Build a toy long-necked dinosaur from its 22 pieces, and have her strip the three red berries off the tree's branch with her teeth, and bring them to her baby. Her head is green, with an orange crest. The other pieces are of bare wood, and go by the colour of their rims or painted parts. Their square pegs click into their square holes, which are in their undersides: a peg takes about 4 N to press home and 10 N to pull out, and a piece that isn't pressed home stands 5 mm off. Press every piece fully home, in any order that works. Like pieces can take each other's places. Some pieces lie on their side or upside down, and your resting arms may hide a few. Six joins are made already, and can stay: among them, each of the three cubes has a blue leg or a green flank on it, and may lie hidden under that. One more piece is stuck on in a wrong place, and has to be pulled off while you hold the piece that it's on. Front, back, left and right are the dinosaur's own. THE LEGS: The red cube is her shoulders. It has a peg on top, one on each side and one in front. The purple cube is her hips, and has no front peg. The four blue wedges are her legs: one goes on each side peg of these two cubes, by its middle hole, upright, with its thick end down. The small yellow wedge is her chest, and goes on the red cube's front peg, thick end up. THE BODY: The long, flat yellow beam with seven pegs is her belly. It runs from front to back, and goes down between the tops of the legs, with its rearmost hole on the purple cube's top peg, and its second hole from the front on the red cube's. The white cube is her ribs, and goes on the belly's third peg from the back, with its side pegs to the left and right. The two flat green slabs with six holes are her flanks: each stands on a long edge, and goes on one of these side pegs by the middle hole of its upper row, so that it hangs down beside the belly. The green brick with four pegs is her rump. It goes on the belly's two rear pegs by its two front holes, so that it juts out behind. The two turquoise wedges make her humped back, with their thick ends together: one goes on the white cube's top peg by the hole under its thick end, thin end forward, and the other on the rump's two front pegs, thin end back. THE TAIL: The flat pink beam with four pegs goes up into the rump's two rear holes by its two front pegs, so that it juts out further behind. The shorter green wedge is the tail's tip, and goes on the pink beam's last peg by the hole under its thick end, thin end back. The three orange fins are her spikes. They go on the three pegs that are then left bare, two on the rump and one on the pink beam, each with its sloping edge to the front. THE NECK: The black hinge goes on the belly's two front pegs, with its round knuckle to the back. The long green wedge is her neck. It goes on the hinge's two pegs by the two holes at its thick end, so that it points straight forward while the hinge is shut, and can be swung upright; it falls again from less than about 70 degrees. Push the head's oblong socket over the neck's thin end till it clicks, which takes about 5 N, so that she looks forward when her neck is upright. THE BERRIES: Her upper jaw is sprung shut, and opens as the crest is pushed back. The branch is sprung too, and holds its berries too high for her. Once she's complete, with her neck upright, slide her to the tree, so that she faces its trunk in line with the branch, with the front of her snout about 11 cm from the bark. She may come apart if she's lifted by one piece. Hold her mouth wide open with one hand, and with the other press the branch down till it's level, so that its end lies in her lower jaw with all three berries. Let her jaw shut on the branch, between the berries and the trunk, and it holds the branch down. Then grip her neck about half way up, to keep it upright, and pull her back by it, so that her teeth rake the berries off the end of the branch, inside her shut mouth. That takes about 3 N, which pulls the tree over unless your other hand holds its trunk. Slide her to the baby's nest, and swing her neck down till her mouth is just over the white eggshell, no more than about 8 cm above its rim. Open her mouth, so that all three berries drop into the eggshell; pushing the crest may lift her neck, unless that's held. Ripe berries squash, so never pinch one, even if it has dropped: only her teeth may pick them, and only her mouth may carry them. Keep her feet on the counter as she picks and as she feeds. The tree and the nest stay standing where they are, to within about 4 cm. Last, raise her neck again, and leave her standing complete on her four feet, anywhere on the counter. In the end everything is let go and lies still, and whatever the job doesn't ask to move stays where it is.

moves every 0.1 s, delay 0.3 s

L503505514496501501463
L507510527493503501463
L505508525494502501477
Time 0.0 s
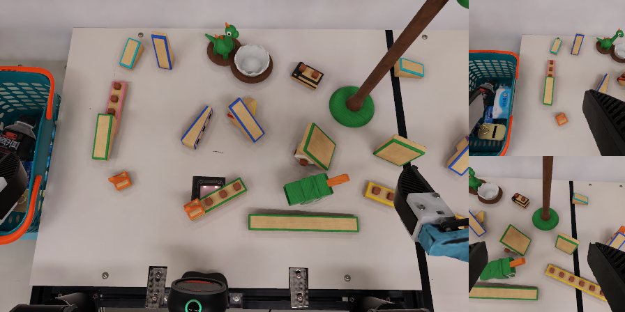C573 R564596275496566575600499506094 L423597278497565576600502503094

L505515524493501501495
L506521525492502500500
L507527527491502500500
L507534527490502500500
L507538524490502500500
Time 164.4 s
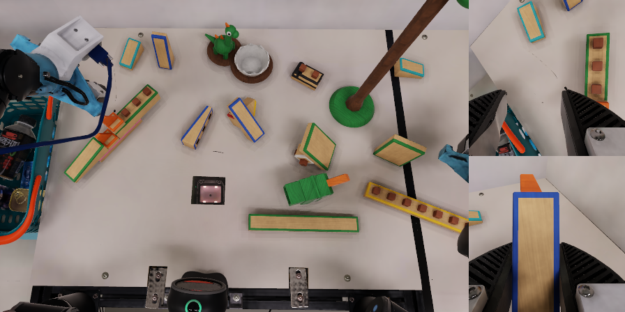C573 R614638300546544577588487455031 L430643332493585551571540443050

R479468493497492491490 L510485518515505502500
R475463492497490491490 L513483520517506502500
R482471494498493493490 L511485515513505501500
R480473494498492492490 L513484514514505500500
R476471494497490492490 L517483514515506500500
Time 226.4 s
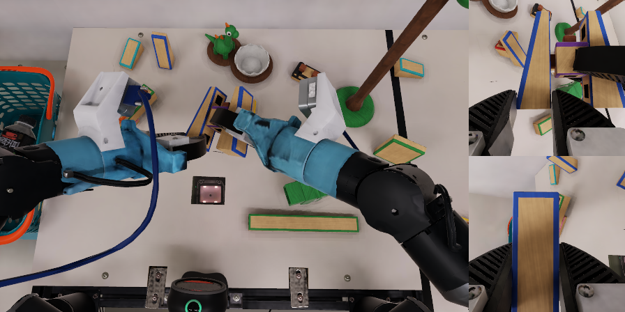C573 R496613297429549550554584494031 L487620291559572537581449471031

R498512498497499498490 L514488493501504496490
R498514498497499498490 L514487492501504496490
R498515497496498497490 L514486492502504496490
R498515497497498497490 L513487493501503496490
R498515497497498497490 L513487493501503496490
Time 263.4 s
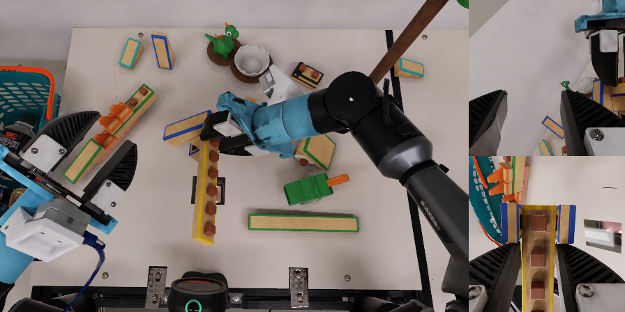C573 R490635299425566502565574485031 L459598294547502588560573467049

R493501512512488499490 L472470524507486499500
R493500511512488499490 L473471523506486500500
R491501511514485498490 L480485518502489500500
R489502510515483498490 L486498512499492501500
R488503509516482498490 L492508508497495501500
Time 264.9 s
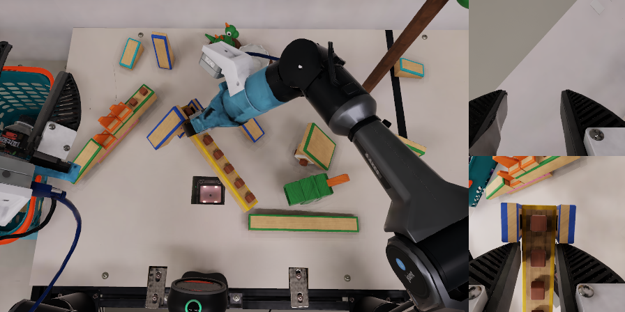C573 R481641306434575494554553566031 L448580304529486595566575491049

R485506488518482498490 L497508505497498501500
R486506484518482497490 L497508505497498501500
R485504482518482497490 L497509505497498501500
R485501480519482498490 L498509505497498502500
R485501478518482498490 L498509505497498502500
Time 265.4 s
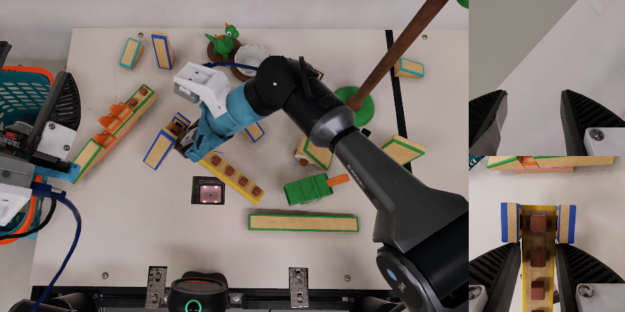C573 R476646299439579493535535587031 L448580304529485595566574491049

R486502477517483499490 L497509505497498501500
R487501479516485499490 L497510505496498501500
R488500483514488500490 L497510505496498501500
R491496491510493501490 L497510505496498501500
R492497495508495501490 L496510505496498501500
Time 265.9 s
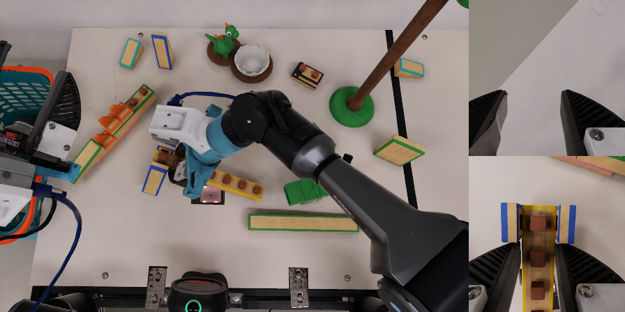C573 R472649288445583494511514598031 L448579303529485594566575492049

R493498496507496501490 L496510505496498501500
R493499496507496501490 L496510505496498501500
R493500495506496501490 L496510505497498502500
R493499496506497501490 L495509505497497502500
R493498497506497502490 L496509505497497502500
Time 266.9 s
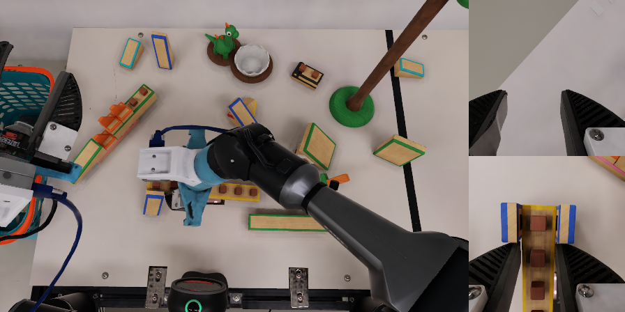C573 R469654281448585496497503600031 L448580303529486594566575491049

R495492503503500502490 L497508505497498501500
R495493503503500502490 L497509505497498501500
R495493503503500502490 L497509505497498501500
R495492503503500502490 L497509505497498501500
R495492503503500502490 L498509505497498502500
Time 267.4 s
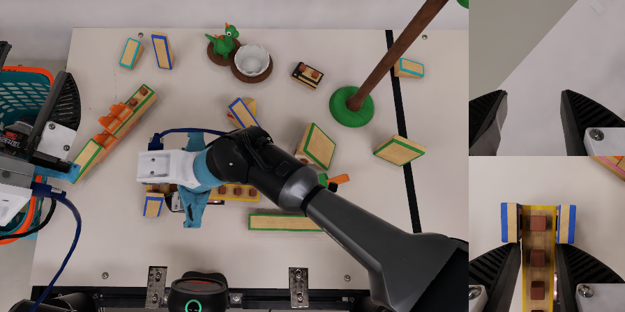C573 R469654281448585496496502600031 L448579304529485595566575491049

R495492503503500502490 L498510505497498502500
R495492503502500503490 L498510505496498501500
R495492503502501503490 L497510505496498501500
R495492502502501503490 L497511505496498501500
R494492502502501502490 L496511505496498501500
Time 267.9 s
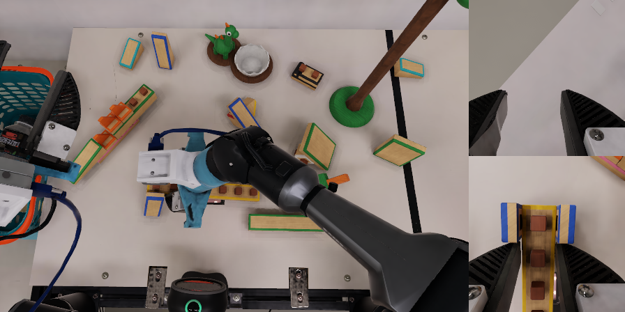C573 R470654281448585496496502600031 L448579303529484594566575492049

R495492502502501502490 L496511505496498502500
R495492503502501503490 L496511505496498501500
R495492503502501503490 L496510505496498501500
R495492503502501502490 L495510506496498501500
R494492503502501502490 L495509506497497501500
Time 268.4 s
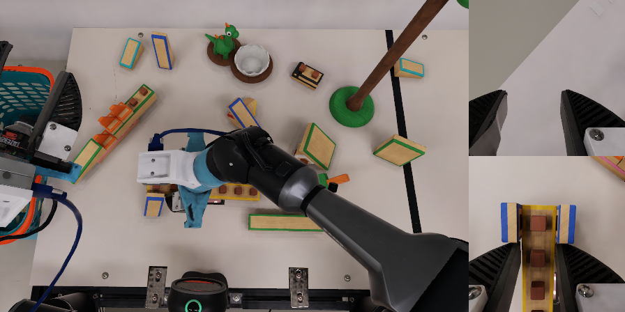C573 R470654281448585496495501600031 L448579303530485594566575491049

R494492503502501503490 L496509505497497502500
R495492503502501503490 L496509505497498502500
R495492503502501503490 L497510505496498501500
R495492503502501503490 L496510505496498501500
R494492502502501502490 L495509505497498501500
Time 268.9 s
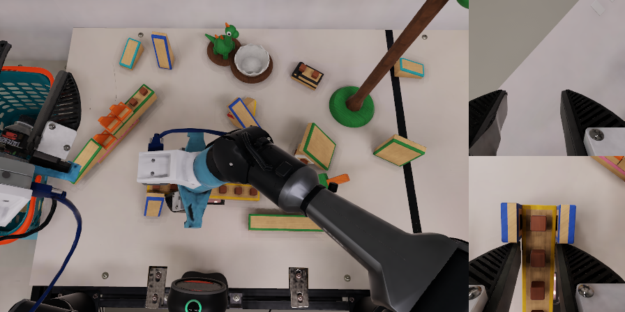C573 R470654281448585496495501600031 L448579303529485594566575491049

R494492502502501502490 L495509506497497501500
R495492503502501503490 L496509505497498501500
R495492503502501503490 L497509505497498502500
R495492503502501503490 L497509505496498501500
R494492503502501503490 L497509505497498501500
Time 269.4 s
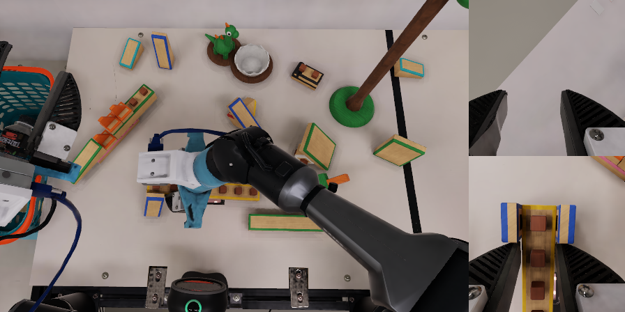C573 R469654281448585496495501600031 L448579303529485594566575492049

R494492503502501503490 L497509505497498501500
R496494502502501502490 L497509505497498501500
R498498500501500501490 L497510505496498501500
R500500500500500500490 L497510505496498501500
L497510505496498501500
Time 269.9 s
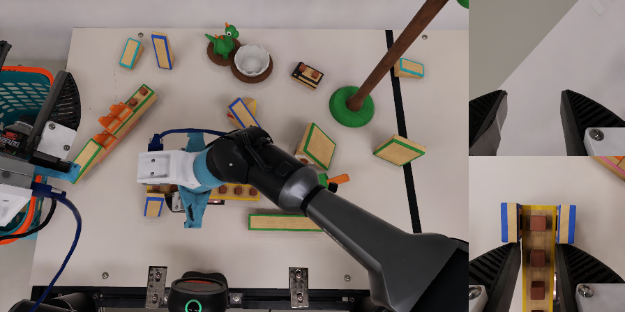C573 R469654281448585496495501600031 L448579303529485595566575492049

R498498500 L497510505496498501500
R498498500 L497510505496498501500
R498498500 L496510505496498501500
R498498500 L496510505496498501500
R498498500 L497509505497498501500
R498498500 L496508505498498502500
R498498500 L496507504498498502500
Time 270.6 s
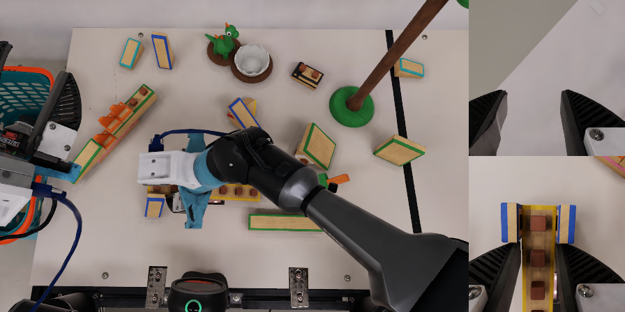C573 R470655280448586496495502600031 L448580303529486594566574491049

R498498500 L496507504497498501500
R498498500 L497507504497498501500
R499498501 L496507504498498501500
R499498501 L496507504498498501500
R499498501 L496506504498498501500
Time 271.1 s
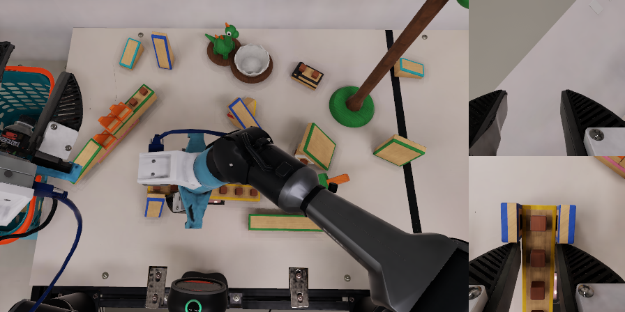C573 R470655280448586496495502600031 L448580304529486595566575490049

R499498501 L497506504498498501500
R499498501 L496506504498498501500
R499498501 L497507504498498501500
R499498501 L497507504498498501500
R499498501 L497507504498498501500
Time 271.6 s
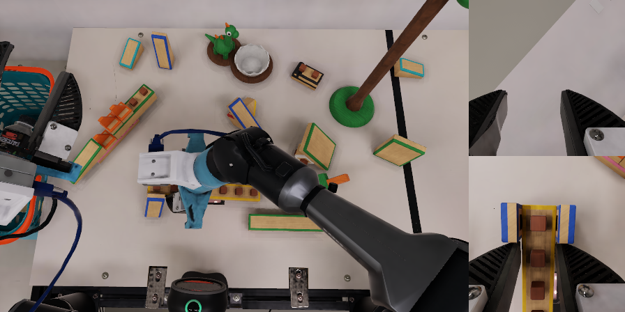C573 R470655280448586496495502600031 L448580304529486595566575491049

L498508504497499501500
R499499501 L498508503497499501500
L498508503497499501500
L497507504497498501500
L496507504498498501500
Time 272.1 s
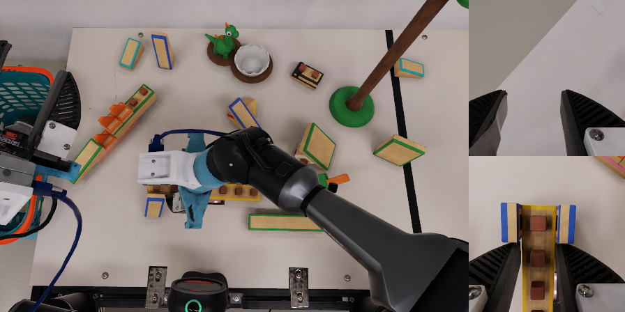C573 R470654280448586496495502600031 L448580304529486595566575491049

L496507504498498501500
R497499503501500502490 L497506504498498501500
R494500504502500503490 L497507504498498501500
R494500505502500503490 L497507503498499501500
R495502504 L497507503497499501500
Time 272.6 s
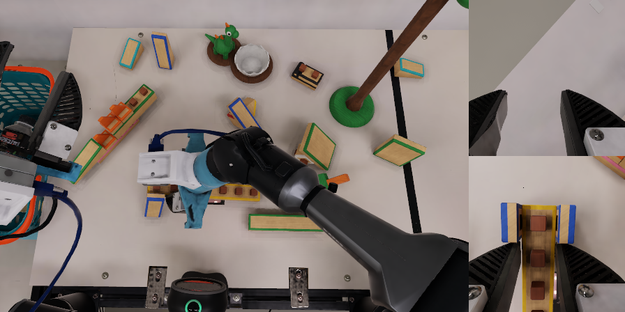C573 R470654280448586496495501600031 L448580304529486595566575491049

R497505502 L498507503497499501500
R498506501 L498506503
R499508501 L497505504
R500508501 L497505503
R500507500 L497505503
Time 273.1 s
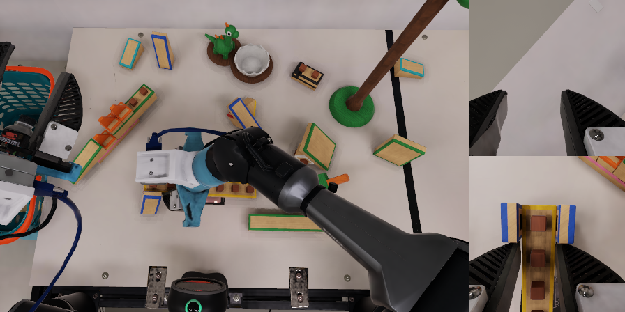C573 R468654282446584498495499600031 L448580304529487595566575490049

R500507500499501500521 L497505504
R501507500500501500521 L497505504
R501507500500501499517 L497505503
R501507499 L497505503
R502507498 L497505503
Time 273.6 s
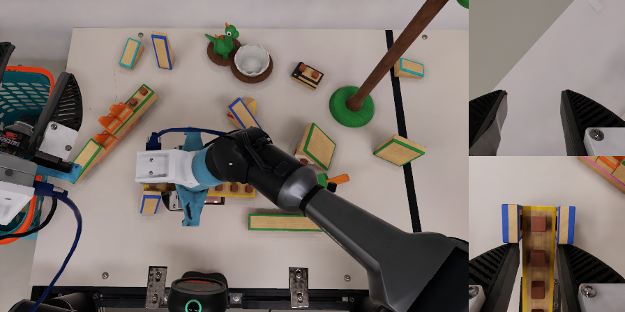C573 R468654282445584499495498600048 L448580304529487595566575490049

R502507498 L497505503
R502507498 L497505503
R502507498 L497505503
R502507498 L497504503
R502506498 L498503502
R502505499 L499502502
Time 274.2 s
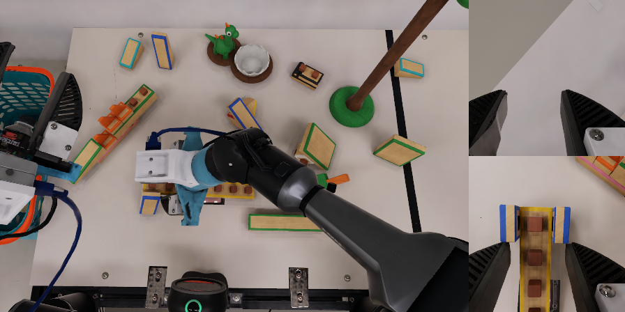C573 R467654282445584499495498600050 L447581304529487595565575490049

R501504499 L499502501
R501504500 L498502501
R501504500 L498502501
R501504500 L498502501
R501504500 L499501501
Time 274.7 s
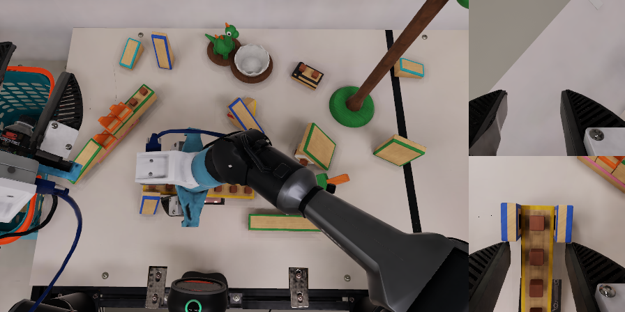C573 R468654282446584499495498600050 L447581304528488595565575490049

R501504500
R501504500 L499502501
R501503500 L498502501
R501502500 L498501501
L499501501
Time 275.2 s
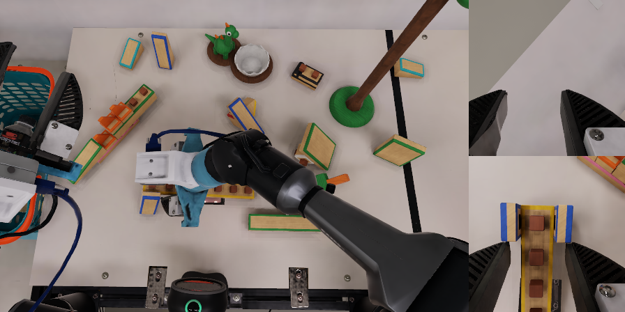C573 R468655282446584499495498600050 L447581304528488595565575490049

hold
L499501501
R507489500 L497493513496496496508
R515478500 L495484526492494493508
R525470504498504499500 L494478534487492489500
R534465511497508497500 L494476536484491487500
R537471518496513495507 L495482533483491487500
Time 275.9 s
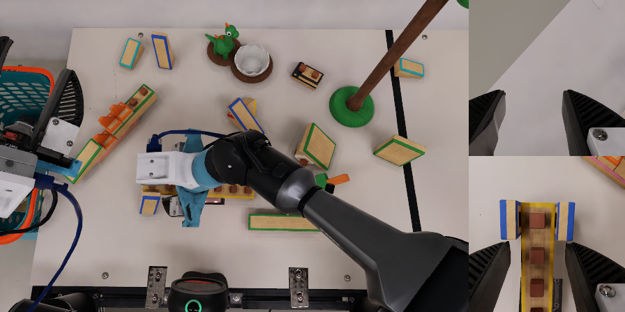C573 R469654282446584499495498600050 L447579308525490596568573489056

R537476523496516493507 L496489529482491487500
R527484517497513495500 L497497519486494491500
R528489518497514494500 L498501517486494491500
R530491521496516494500 L500504519484494490500
R534494525496520493500 L502512521481493489500
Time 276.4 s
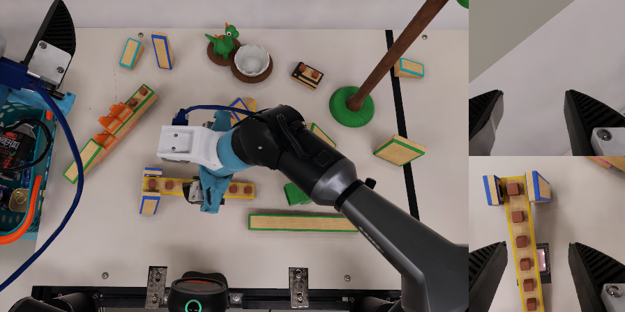C573 R482645289453588503513503599057 L445573322513509599580557484057

R535499526497522493500 L502519520479493489500
R534506526497522492500 L504530519478493489500
R533512526497522492500 L506536519478493490500
R530516525497520493500 L507541517480493491500
R527519523497519494500 L507542515482494492500
